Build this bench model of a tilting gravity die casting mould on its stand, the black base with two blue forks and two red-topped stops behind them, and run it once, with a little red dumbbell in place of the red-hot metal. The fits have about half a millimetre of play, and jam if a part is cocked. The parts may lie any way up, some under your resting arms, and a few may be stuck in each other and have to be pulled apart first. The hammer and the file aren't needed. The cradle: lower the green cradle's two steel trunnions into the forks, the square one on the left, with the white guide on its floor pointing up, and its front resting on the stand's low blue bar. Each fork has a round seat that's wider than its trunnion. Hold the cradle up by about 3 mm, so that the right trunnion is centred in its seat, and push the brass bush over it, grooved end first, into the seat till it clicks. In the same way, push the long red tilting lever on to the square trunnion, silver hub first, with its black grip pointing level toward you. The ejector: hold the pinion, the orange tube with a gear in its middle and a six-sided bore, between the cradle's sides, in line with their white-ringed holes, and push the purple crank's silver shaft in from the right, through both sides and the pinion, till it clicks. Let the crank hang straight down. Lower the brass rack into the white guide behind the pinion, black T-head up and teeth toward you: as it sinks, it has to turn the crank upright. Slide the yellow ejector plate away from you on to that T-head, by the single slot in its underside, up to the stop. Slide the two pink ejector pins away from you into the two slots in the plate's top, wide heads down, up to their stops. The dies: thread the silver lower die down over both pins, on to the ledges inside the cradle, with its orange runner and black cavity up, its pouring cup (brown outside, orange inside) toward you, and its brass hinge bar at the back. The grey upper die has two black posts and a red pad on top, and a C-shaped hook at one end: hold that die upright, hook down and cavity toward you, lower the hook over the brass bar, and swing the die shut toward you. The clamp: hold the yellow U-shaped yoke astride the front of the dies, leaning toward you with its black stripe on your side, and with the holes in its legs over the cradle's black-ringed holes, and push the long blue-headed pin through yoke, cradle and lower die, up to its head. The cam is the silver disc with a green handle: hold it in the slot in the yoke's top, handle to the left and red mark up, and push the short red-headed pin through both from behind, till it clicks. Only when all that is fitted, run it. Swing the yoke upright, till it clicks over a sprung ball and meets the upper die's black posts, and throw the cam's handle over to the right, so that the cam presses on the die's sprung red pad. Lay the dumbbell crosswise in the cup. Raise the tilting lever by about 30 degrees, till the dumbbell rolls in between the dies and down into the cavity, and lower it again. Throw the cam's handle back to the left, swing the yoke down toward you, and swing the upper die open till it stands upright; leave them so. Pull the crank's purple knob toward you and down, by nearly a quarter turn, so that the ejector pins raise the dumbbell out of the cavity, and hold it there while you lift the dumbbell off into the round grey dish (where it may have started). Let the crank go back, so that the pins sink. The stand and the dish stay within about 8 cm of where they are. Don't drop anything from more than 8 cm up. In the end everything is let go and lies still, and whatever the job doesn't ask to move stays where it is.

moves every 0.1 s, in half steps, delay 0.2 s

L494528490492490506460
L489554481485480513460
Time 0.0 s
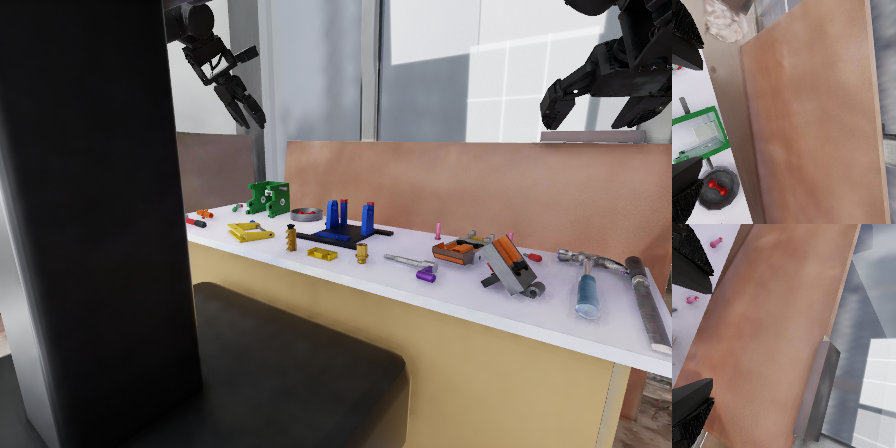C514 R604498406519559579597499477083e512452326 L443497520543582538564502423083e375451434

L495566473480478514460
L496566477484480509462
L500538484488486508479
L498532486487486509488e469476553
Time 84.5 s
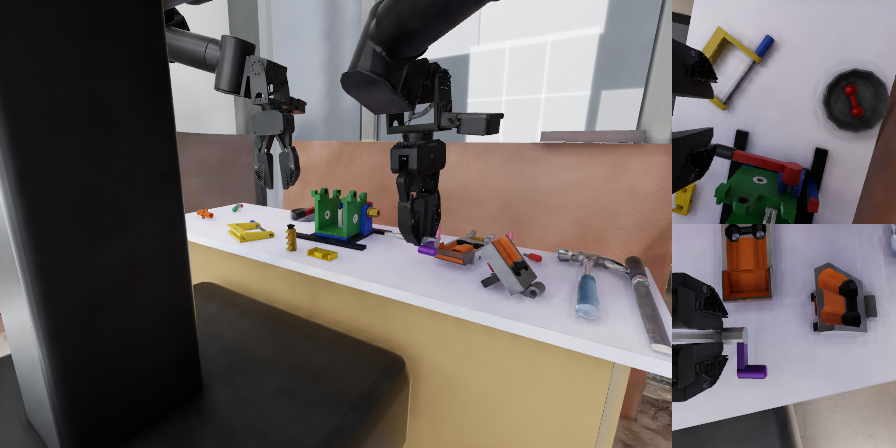C514 R537544397511599501426509434013e538445328 L466528453503600496594495465030e385432478

L459508529496478501500
L464506525494478500500
L456508532493470498500
L459508529496478501500
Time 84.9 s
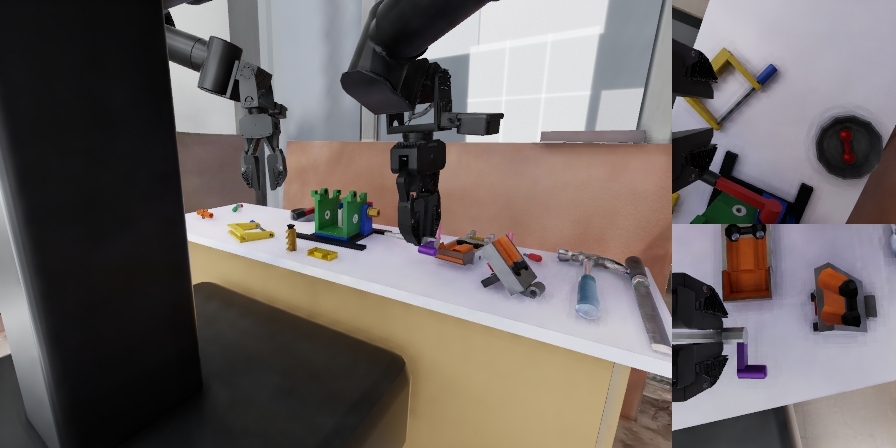C514 R537544397511599501426509434013e538445328 L458530458505600493598494482030e377428477

L462506527496478501500
L456508535494470500500
L459508529496478501500
L461508528496478501500
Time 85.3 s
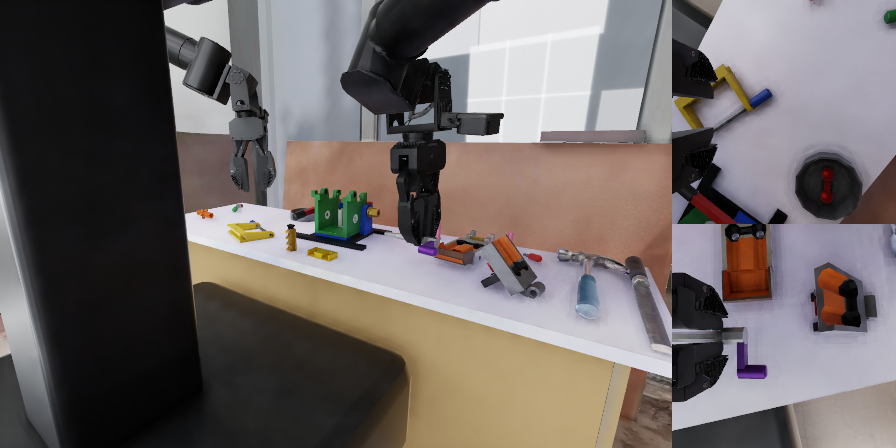C514 R537544397511599501426509434013e538445328 L449532465507599490600493501030e371423476

L455508533493472498500
L459506532497478500500e474482488
L462506530497478500500e477484488
L455508530493470498500
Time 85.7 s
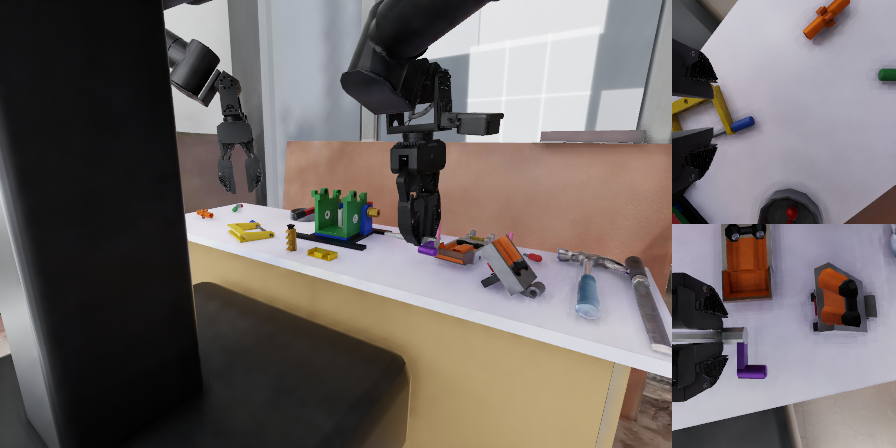C514 R537544397511599501426509434013e538445328 L440534471509599487598494519030e365417475

L459508529496478501500
L462508530496478501500
L458508533494472500500
L458506531497478503500
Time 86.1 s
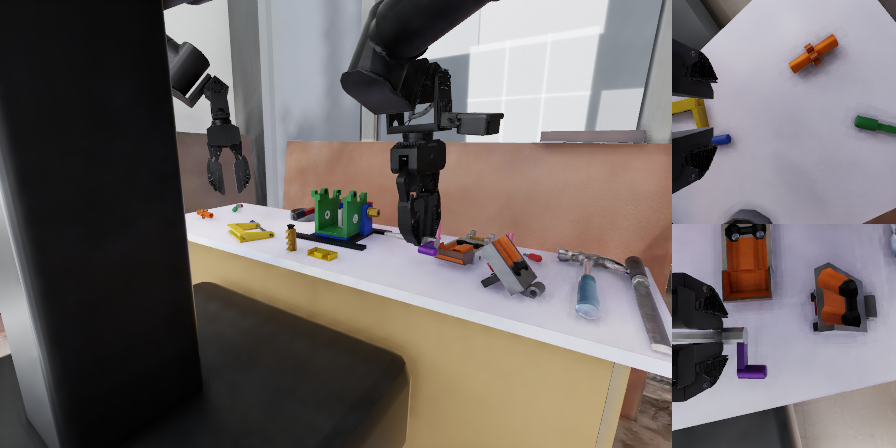C514 R537544397511599501426509434013e538445328 L432535477511598485593495536030e361414473

L462506527494478500500
L456508535493470498500
L458508533498478501500
L467506526497482500500
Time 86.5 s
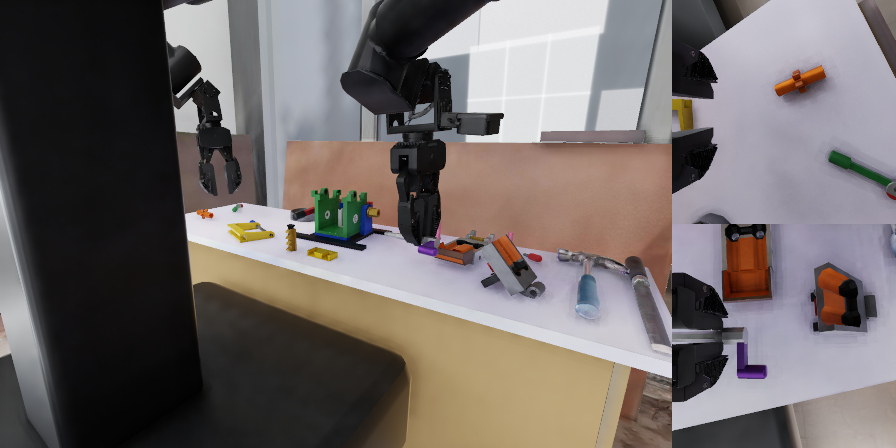C514 R537544397511599501426509434013e538445328 L423537482514598483585497553030e359410473

L468506524493478498500
L460506534496478501500
L481502518499488498500
L488502513499490498500
